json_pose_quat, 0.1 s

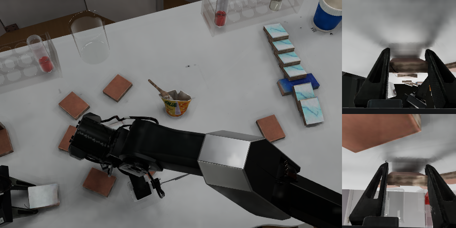R 384 80 19, 54 6 -84, -10 99 0, 43. L 326 279 17, -4 -54 -84, 100 -8 0, 43. Camera 78 73 741, 42 -14 -90, -32 -95 0
{"right": {"position": [0.384, 0.080, 0.019], "rotation": [0.282, -0.049, 0.958, 0.014], "gripper": 0.043}, "left": {"position": [0.326, 0.279, 0.017], "rotation": [0.191, 0.705, 0.651, -0.205], "gripper": 0.043}}

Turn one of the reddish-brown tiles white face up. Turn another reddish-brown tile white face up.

{"right": {"position": [0.385, 0.078, 0.015], "rotation": [0.277, -0.047, 0.960, 0.012], "gripper": 0.040}, "left": {"position": [0.325, 0.279, 0.015], "rotation": [0.186, 0.706, 0.651, -0.206], "gripper": 0.039}}
